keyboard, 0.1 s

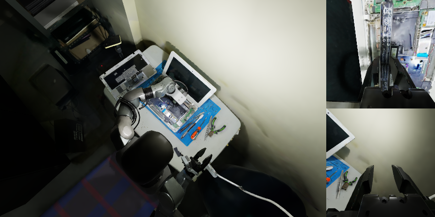R 203 797 -60, 63 -28 73, 37 -72 -59, 40. L 72 950 239, 29 95 -15, -72 10 -69, 21. Camera 1004, 0 98 18, 100 0 0

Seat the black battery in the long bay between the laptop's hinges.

R> x1 L> d2 f1 w5 x7
